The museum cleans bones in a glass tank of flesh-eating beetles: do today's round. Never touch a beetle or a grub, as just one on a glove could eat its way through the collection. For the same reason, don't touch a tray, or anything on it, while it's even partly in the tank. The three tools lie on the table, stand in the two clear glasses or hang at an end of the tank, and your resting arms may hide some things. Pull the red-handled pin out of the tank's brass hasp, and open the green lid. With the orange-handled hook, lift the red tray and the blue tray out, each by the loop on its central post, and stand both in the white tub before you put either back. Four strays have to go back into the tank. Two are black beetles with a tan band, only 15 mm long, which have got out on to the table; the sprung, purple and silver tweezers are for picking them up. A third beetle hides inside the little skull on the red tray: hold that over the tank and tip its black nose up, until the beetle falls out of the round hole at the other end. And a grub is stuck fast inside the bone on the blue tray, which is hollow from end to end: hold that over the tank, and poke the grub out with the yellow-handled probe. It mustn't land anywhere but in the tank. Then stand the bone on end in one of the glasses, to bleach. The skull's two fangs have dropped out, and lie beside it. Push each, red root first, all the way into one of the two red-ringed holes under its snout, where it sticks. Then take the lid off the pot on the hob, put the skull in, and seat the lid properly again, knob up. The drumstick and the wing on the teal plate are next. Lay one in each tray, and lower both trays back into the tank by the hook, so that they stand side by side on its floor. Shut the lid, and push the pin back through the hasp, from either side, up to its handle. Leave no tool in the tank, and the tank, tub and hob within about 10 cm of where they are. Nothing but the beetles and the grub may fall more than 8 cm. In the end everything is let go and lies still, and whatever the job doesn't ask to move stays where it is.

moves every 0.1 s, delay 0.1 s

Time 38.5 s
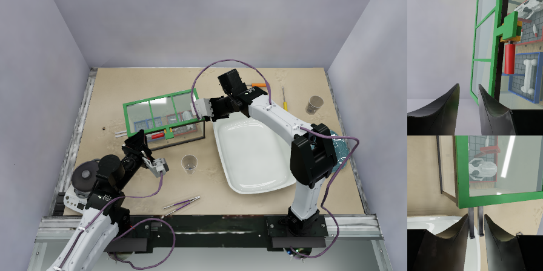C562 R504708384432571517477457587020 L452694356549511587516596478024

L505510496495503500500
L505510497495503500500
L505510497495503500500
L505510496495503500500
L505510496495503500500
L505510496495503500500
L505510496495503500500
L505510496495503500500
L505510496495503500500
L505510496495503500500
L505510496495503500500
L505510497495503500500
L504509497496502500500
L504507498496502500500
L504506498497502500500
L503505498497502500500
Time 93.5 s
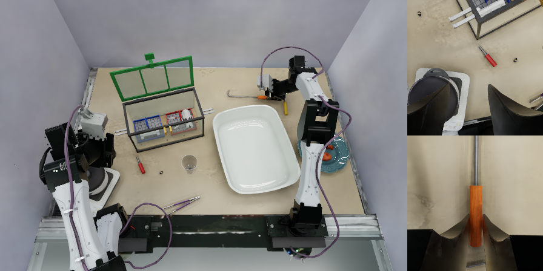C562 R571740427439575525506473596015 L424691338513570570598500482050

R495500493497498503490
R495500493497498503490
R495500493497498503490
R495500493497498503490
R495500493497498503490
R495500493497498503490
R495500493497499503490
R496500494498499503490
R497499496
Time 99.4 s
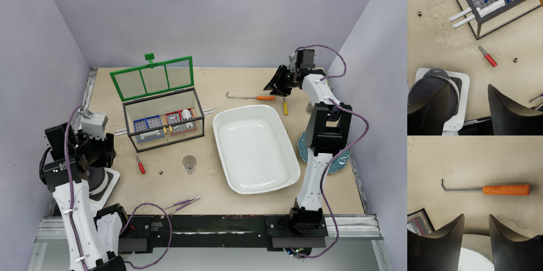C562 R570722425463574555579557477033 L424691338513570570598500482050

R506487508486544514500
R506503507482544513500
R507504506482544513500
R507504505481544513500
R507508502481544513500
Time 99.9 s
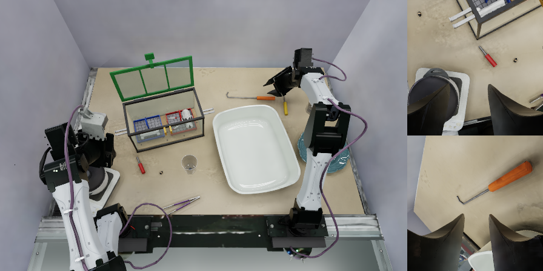C562 R570722426473581553548559435033 L424691338513570570598500482050

R507508501480544512500
R508512501479544510500
R509516502477543508500
R510525501476538505500
R511532498475534502500
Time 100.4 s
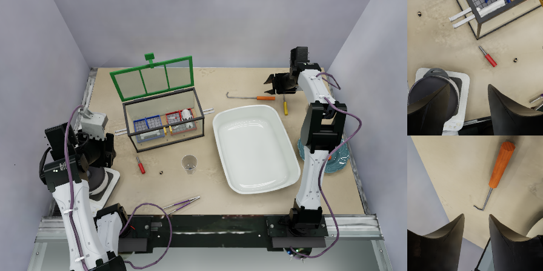C562 R569724427481588543503544410033 L424691338513570570598500482050

R511531494478526500500
R510527492481520498500
R509516491487513496500
R508508493492509495500
R504504493495504496500
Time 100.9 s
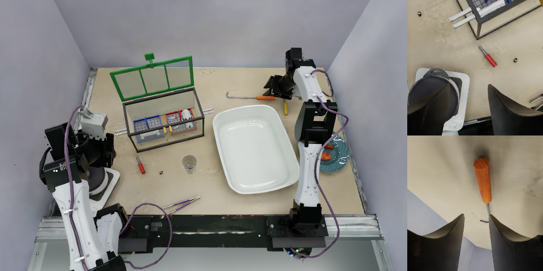C562 R571732428484595527480524405033 L424691338513570570598500482050

R500503494497501497500
R500502496498500497500
R501502497499500497500
R502502498499501497500
R502502498499501497500
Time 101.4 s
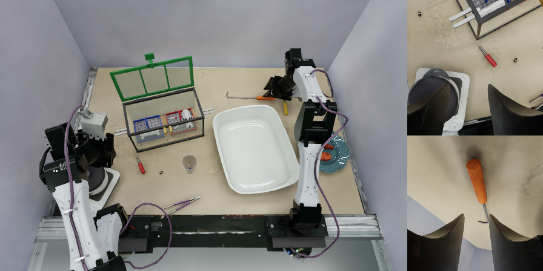C562 R570732426484596524479521404033 L424691338513570570598500482050

R502502498499501497500
R502502498499501497500
R502502498499501496500
R502502498499501496500
R503502498499501497500
R503502498499501497500
R504502498499501497500
R504502498499501497500
R504502498499501497500
R507510505500504494500
R509518512501506491500
R508532509499506491500
R506543506497505492500
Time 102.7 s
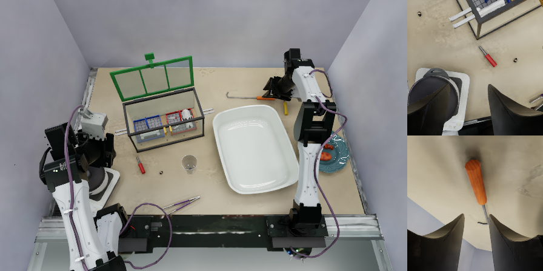C562 R570734427485596524479521404033 L424691338513570570598500482050

R506540504498504493500
R507534502498504494500
R503517504501501498500
R497501506503498501500
R497500506503498501500
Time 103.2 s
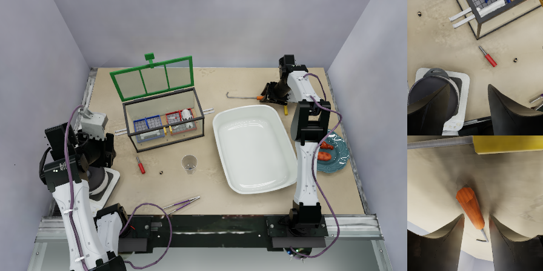C562 R570743427488597522478519404033 L424691338513570570598500482050

R499501504
R501502504
R502502504
R502502504
R503502504
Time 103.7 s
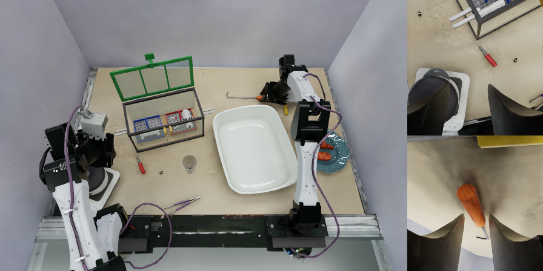C562 R568743428485596522479519404033 L424691338513570570598500482050

R503502504502500498500
R503502504502500498500
R503502504502500498500
R503502504502500497500
R503502503501500497500
R503502503
R503502502
R503502502
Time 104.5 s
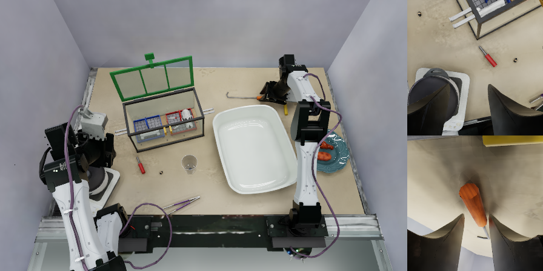C562 R568743428485596523479520404033 L424691338513570570598500482050

R503503501
R503502501
R502501499500500499500
R500500498500500500500
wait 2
R501501498
R502501498
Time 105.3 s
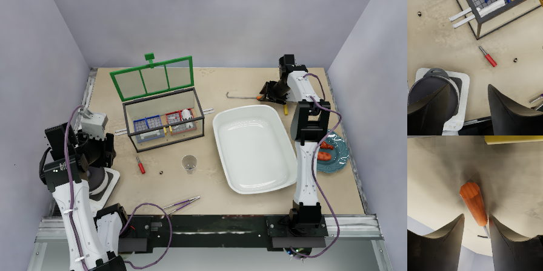C562 R568743428484596523479520404033 L424691338513570570598500482050

R502500499
R502498500
R502498500
R502498500
R502498500
R502498500
R502498500
R502498500
R501499500
R501499500500500499467
R501498500500500499467
